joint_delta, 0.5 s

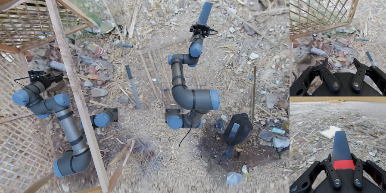R joints -89 -121 -106 9 75 10, 754 -496 184, 78 -25 -58, -30 -95 1, 70. L joints 108 -113 106 -110 -98 16, 376 530 431, 48 1 -88, 0 -100 -1, 88. Camera 301 -201 1341, -8 12 -99, 0 -99 -12

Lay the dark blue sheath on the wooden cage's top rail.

R617653450385444546460
